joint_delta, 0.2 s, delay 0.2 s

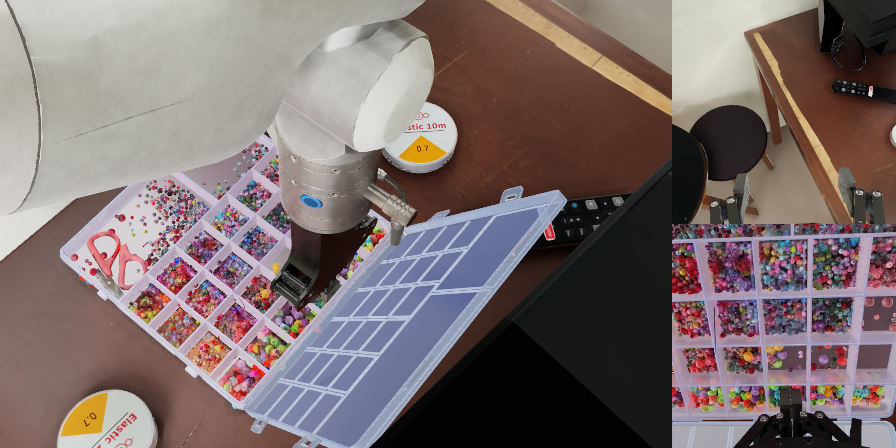R joints 89 10 -123 -90 -7 -10 59, 337 -10 19, 0 -5 -100, -6 100 -5, 0. L joints 51 32 -77 -125 -31 44 -69, 255 441 285, 75 -29 -59, -37 -93 -1, 71. Camera 491 -169 555, -30 34 -89, 74 67 0

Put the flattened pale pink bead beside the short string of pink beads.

R502505497496499498500500
